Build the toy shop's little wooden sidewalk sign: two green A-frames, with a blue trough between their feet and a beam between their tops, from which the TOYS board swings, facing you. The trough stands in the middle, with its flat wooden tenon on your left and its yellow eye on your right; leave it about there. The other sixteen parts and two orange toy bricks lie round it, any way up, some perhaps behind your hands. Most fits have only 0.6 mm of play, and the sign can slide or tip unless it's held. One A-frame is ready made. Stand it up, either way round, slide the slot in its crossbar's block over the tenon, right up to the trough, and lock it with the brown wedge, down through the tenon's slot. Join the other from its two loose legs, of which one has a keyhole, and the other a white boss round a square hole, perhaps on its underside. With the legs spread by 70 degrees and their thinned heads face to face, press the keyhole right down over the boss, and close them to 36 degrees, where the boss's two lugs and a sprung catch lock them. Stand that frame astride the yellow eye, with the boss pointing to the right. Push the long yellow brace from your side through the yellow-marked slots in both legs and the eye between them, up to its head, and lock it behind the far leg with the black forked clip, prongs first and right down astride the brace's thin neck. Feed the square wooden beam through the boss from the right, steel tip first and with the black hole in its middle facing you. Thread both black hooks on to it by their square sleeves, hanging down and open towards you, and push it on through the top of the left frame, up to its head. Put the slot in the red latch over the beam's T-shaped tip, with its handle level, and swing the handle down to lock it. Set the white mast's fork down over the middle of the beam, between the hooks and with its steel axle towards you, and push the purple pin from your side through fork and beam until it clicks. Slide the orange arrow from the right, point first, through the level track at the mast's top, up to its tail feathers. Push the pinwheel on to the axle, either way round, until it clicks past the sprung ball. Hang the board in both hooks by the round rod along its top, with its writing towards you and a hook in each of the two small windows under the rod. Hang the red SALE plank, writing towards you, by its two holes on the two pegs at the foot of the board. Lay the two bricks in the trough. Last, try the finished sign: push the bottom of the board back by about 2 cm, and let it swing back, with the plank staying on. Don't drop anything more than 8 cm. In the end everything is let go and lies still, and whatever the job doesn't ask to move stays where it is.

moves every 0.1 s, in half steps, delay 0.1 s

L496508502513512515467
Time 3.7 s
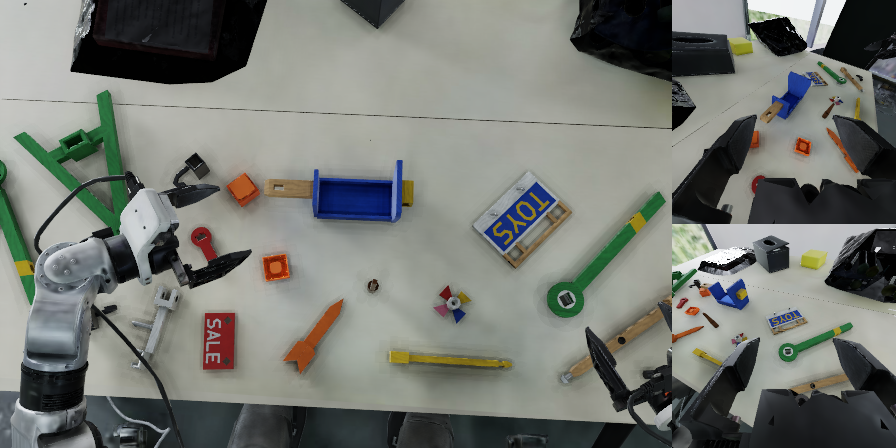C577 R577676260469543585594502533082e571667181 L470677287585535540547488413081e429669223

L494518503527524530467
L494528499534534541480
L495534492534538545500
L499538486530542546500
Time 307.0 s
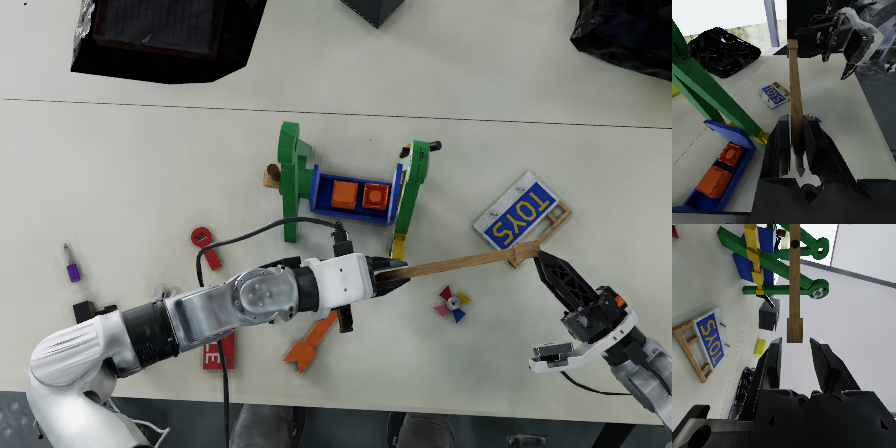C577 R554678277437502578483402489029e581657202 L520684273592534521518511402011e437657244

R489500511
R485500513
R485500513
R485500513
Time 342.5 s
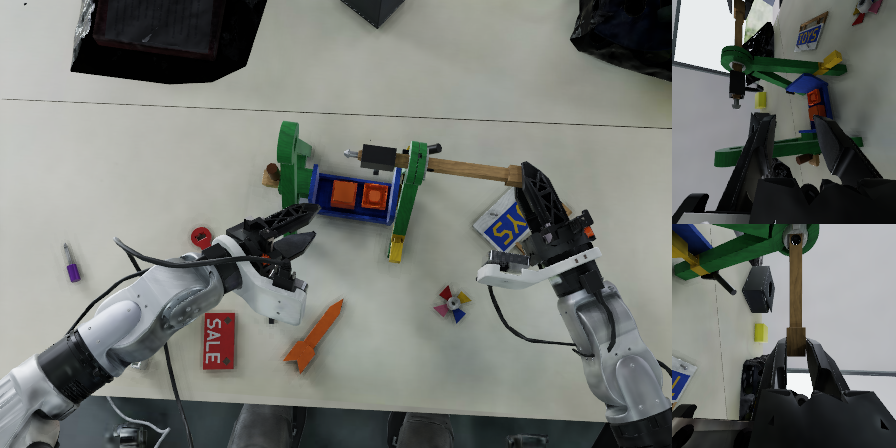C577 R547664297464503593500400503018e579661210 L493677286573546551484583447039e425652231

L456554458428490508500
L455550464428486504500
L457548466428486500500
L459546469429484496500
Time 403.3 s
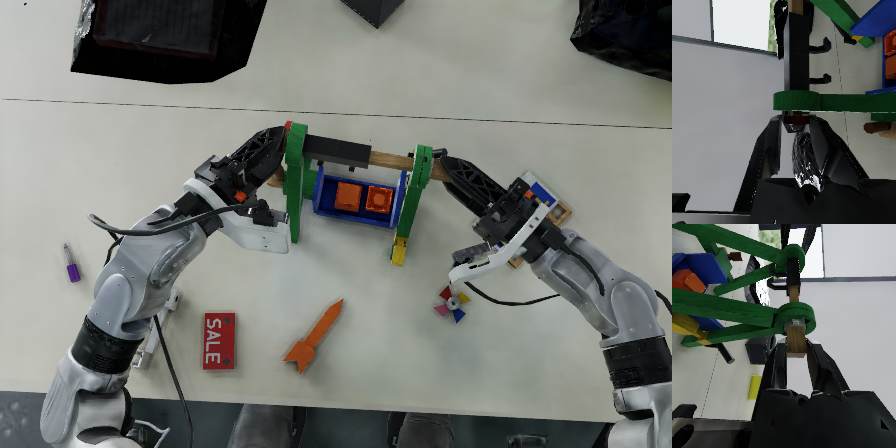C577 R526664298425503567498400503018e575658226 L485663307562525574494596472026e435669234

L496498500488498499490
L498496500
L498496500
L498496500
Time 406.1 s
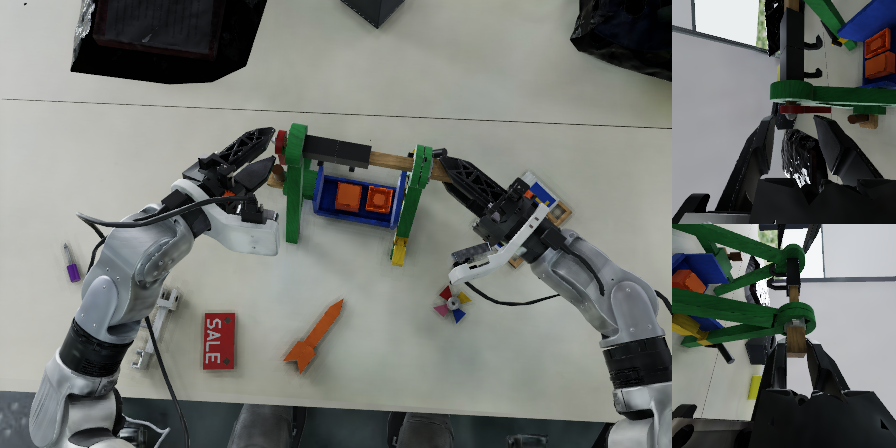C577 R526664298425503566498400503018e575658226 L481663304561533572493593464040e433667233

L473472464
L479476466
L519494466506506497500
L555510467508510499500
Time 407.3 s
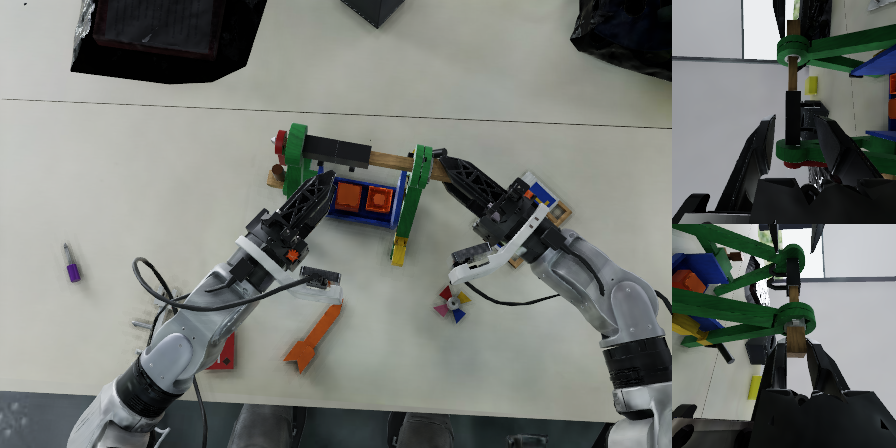C577 R526664298425503566498400503018e575658226 L499663294563502577500600498040e439678227

L504498500
L504498498
hold
L504498498
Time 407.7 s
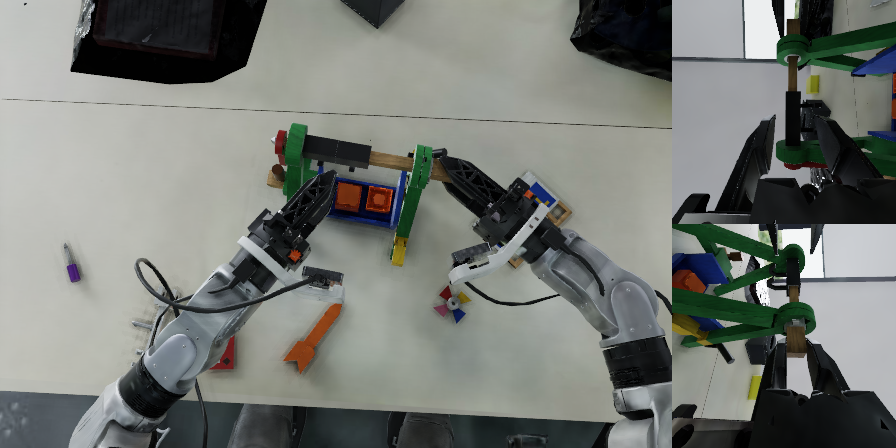C577 R526664298425503566498400503018e575658226 L499663295563501578500600499040e440678227

L504498498
L502498498
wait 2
L511498509
L522498518
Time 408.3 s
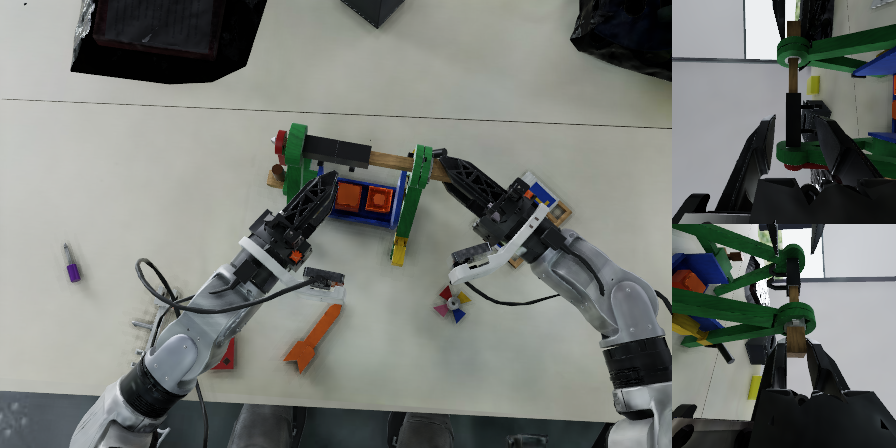C577 R526664298425503566498400503018e575658226 L500662294563500577501600499040e440679227

L525500528
L519508528
L514508525496500502500
L509508515
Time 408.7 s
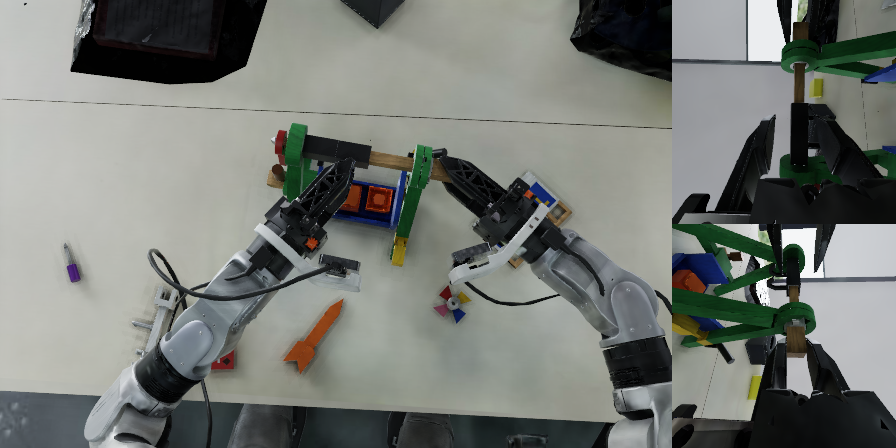C577 R526664298425503566498400503018e575658226 L504661298564499577501600500040e443679231

L507506513
L509504513
L509502515
L511504515
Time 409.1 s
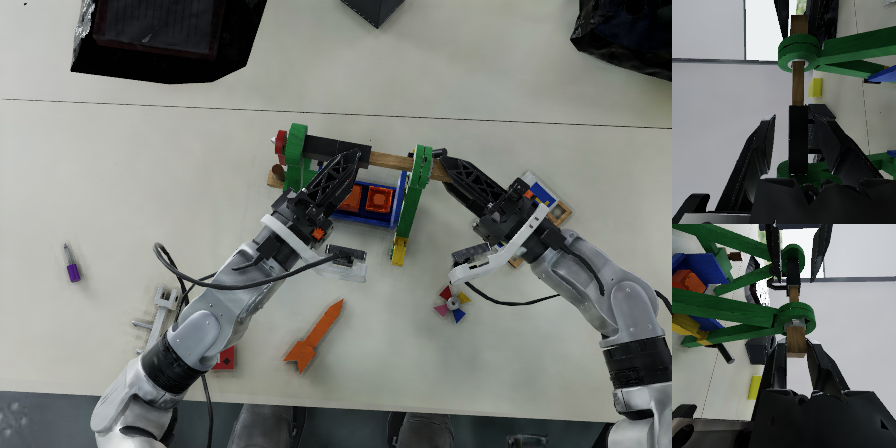C577 R526664298425503566498400503018e575658226 L505662300564500577501600499040e445678233

L509502515
L507502511
L503502508
L500502504
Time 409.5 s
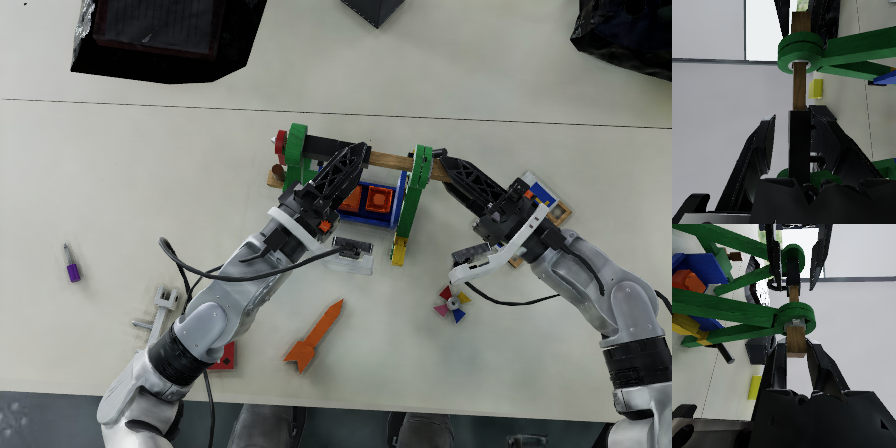C577 R526664298425503566498400503018e575658226 L507662302564500577501600499040e446678235

L500504504
L500502504
L500502504
L500504502
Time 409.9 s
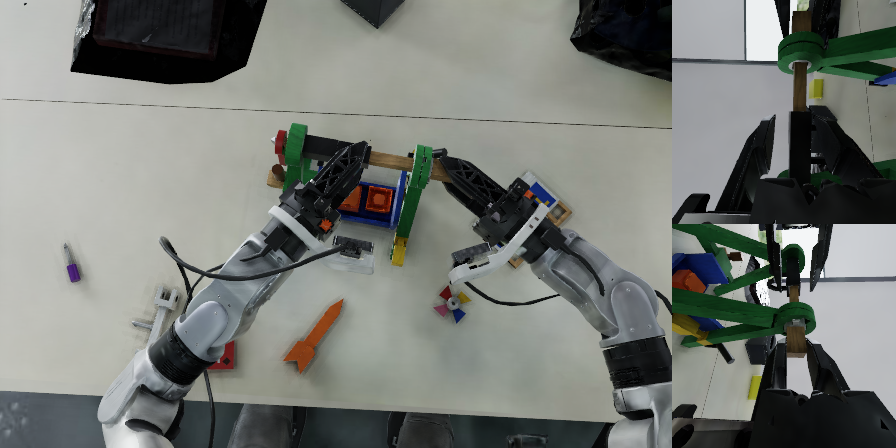C577 R526664298425503566498400503018e575658226 L507662302564500577501600499040e447678235

L500504502
hold
hold
hold
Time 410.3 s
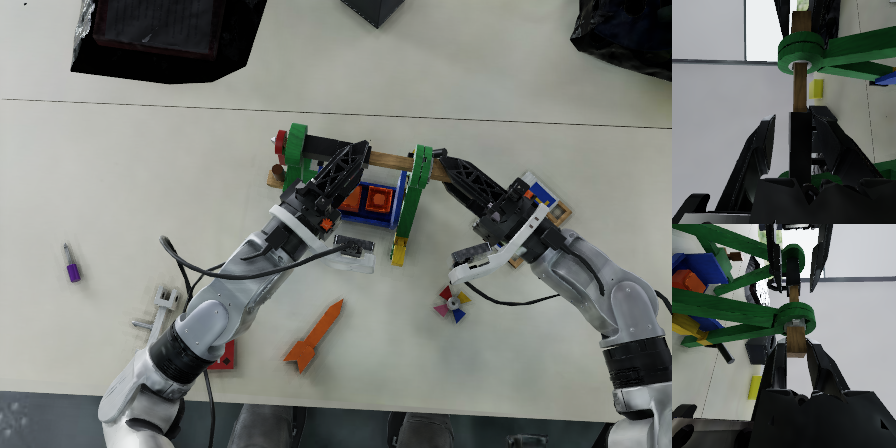C577 R526664298425503566498400503018e575658226 L507662302564500577501600500040e447678236

L498502500498500502495
L498502500498500502495
L498502500500500500495
L498498500502500500495
L498498500502500500495
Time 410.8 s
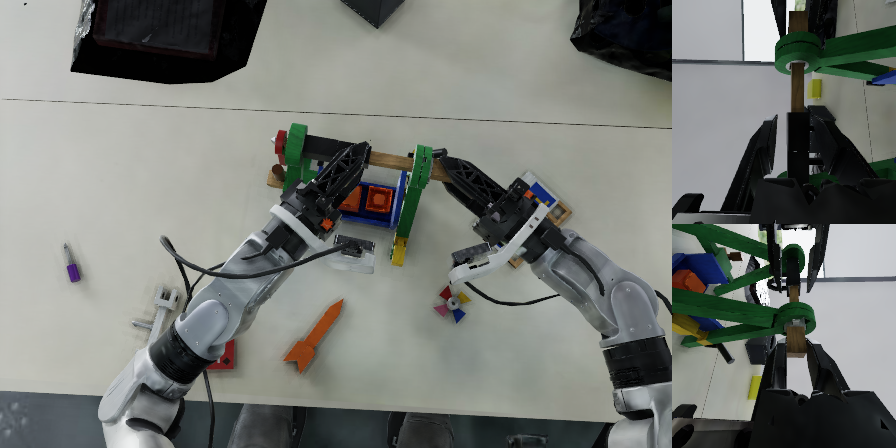C577 R526664298425503566498400503018e575658226 L507662302564501577500600499035e447678236

L498498500500500500495
L500496498500500498495
L500496498502500498495
L500496498502500498495
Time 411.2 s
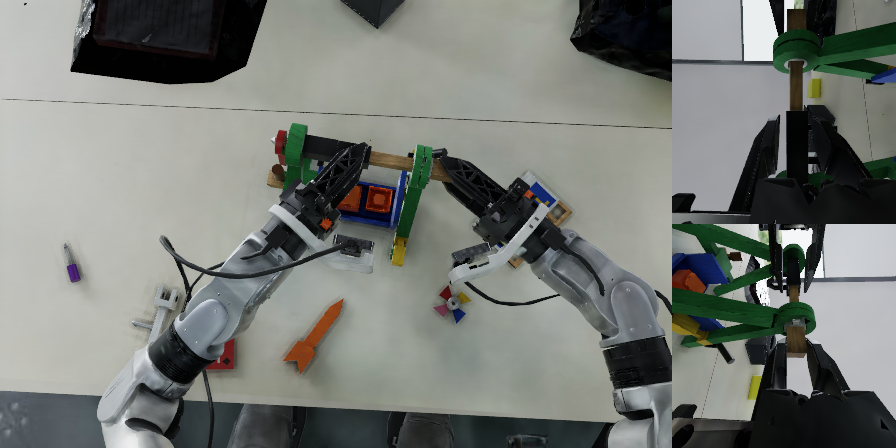C577 R526664298425503566498400503018e575658226 L507663303564502577499600498029e447678236

L502494500502500498495
L502496500500500500495
L502496500500500500495
L502498500500500500495
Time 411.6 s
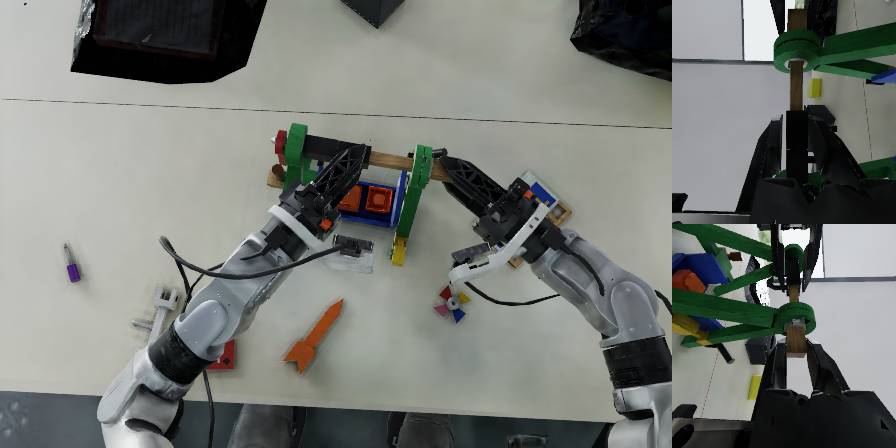C577 R526664298425503566498400503018e575658226 L507663302564501577500600499023e447678235

L502498500500500500495
L500498500500500500495
L500498500500500500495
L500500500500500500495
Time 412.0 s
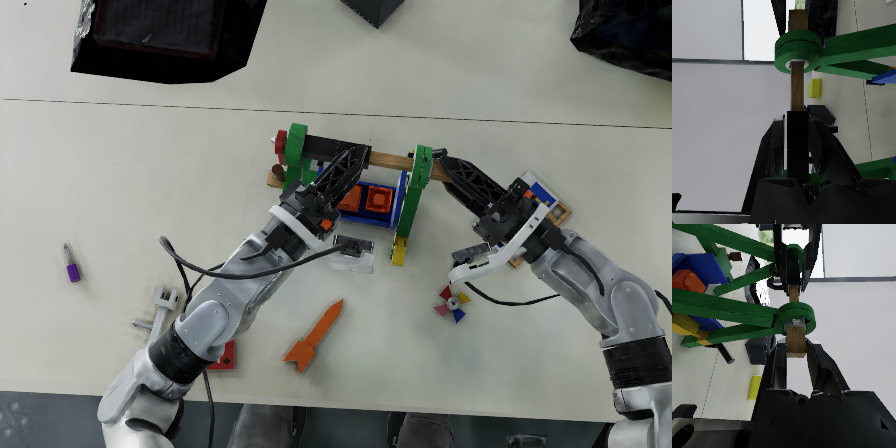C577 R526664298425503566498400503018e575658226 L507662302564501577500600498019e447678235

L500500500502500500495
L500500500502500500508
hold
hold
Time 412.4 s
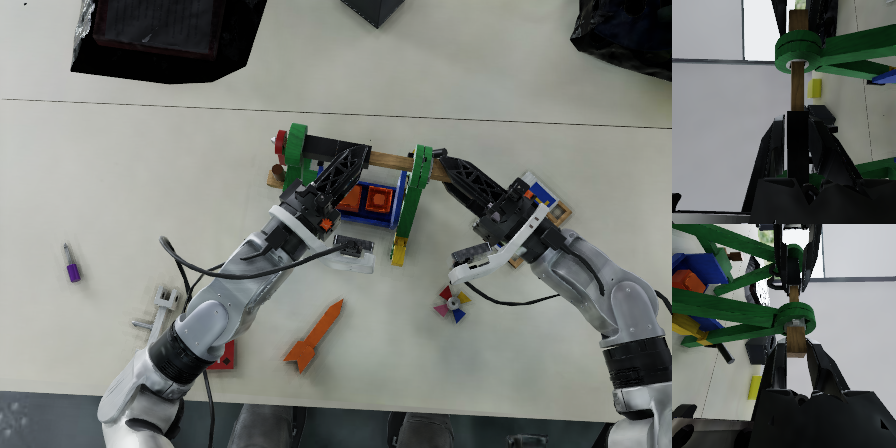C577 R526664298425503566499400503018e575658226 L507662302564501577500600499019e447678236

hold
L506500499
L512500499
L516500497
L516500497
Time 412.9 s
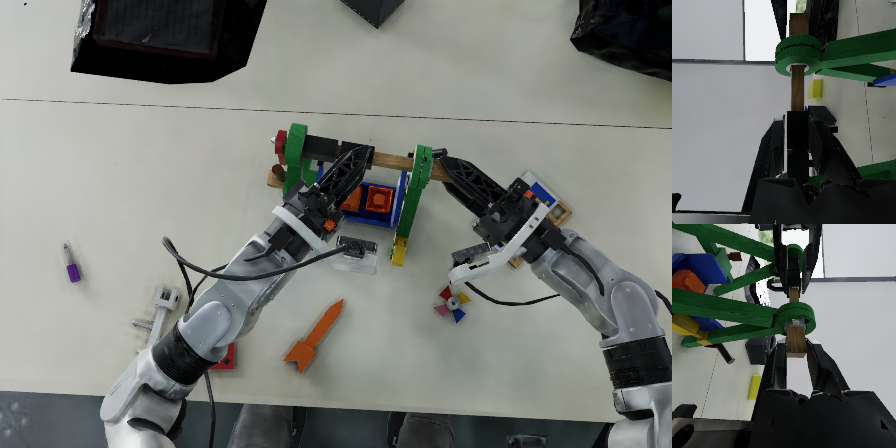C577 R526664298425503566499400503018e575658226 L508662302564500577501600499019e447678236

L516500497
L518500496
L520500496
L518500496
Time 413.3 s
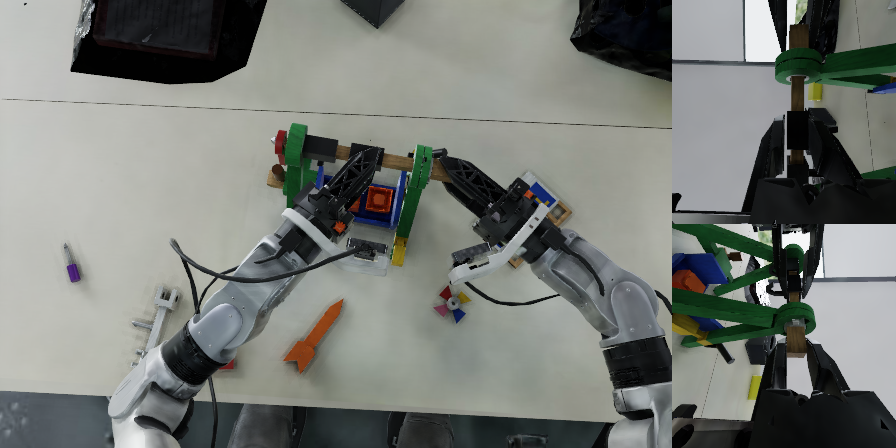C577 R526664298425503566499400503018e575658226 L511662302564500577501600499019e449679236

L518500496
L518500496
L518500498
L518500498
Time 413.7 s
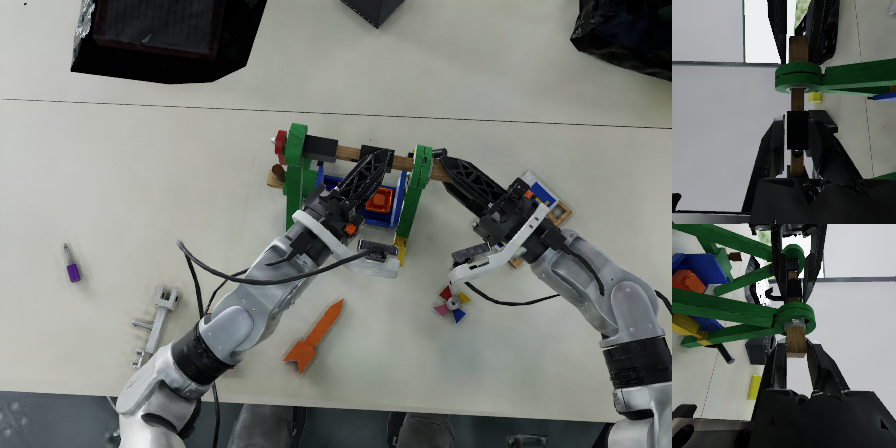C577 R526664298425503566499400503018e575658226 L513662301564500577500600499019e451679237

L518502496
L518500496
L518500496
L518500496
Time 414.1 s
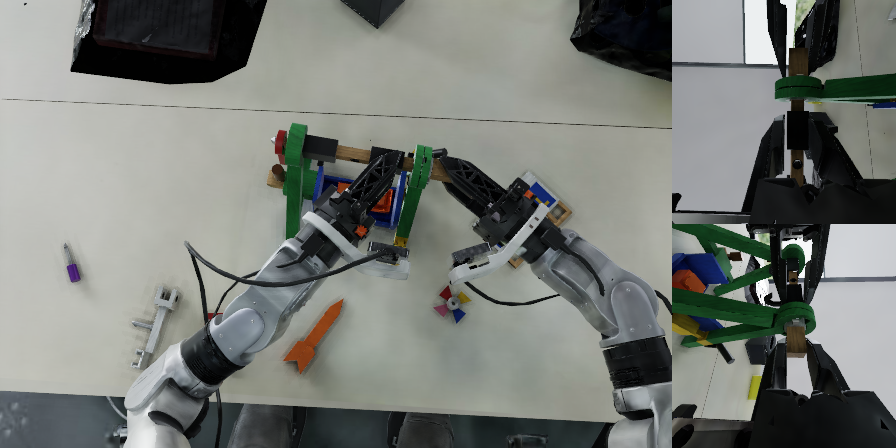C577 R526664298425503566499400503018e575658226 L516662301564500577500600499019e453679237

L512500499
L508500499
hold
hold
